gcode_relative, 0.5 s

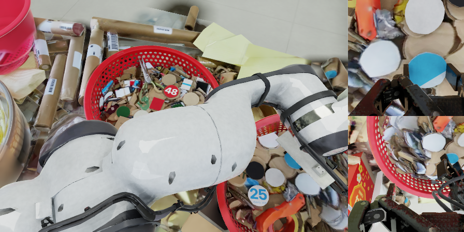R 351 -363 407, 51 1 -86, 1 100 2, 88. L 480 -249 225, 0 0 -100, 58 81 0, 55. Camera 157 5 876, 46 17 -87, 33 -94 0

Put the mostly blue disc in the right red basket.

T2 G91 G1 X6.8 Y20.1 Z52.9 A-0.2 B-0.2 C-2.4 S70.3
